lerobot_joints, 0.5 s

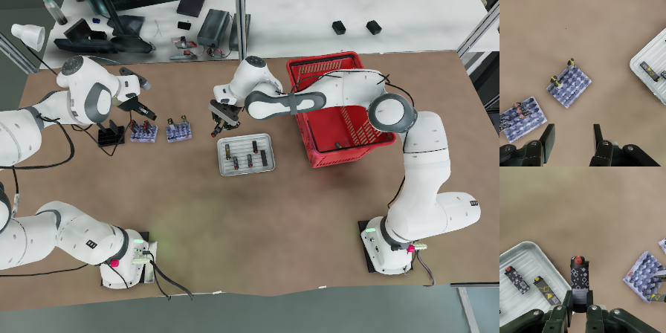R joints 8 62 61 -80 -33 131 -85, 447 127 176, -17 46 -87, 55 78 31, 19. L joints -32 -20 18 -146 -7 140 28, 461 389 276, 18 -24 -95, -60 -80 9, 46. Camera -175 15 1166, 41 -1 -91, -5 -100 -1
{"right_j1.pos": 7.5, "right_j2.pos": 61.7, "right_j3.pos": 61.1, "right_j4.pos": -80.0, "right_j5.pos": -32.6, "right_j6.pos": 131.4, "right_j7.pos": -85.3, "right_grip.pos": 22, "left_j1.pos": -32.4, "left_j2.pos": -20.4, "left_j3.pos": 18.1, "left_j4.pos": -146.3, "left_j5.pos": -6.9, "left_j6.pos": 140.4, "left_j7.pos": 27.5, "left_grip.pos": 53}

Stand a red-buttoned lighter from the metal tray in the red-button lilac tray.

{"right_j1.pos": -2.4, "right_j2.pos": 70.5, "right_j3.pos": 71.4, "right_j4.pos": -87.0, "right_j5.pos": -14.2, "right_j6.pos": 143.7, "right_j7.pos": -74.1, "right_grip.pos": 0, "left_j1.pos": -49.0, "left_j2.pos": -24.6, "left_j3.pos": 17.4, "left_j4.pos": -151.2, "left_j5.pos": -19.3, "left_j6.pos": 152.0, "left_j7.pos": 45.2, "left_grip.pos": 52}
